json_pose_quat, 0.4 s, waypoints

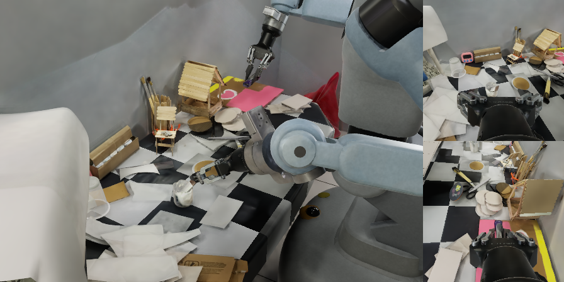R 469 -242 97, 13 54 -83, 99 -5 13, 24. L 296 320 136, 77 -24 -59, -29 -96 2, 104. Camera -124 1007 713, 43 -73 -53, -86 -51 0
{"right": {"position": [0.469, -0.242, 0.097], "rotation": [0.153, -0.681, -0.671, -0.250], "gripper": 0.024}, "left": {"position": [0.296, 0.320, 0.136], "rotation": [0.073, 0.884, -0.126, 0.445], "gripper": 0.104}}

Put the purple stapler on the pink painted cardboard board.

{"right": {"position": [0.566, -0.297, 0.074], "rotation": [0.147, -0.702, -0.648, -0.255], "gripper": 0.000}}
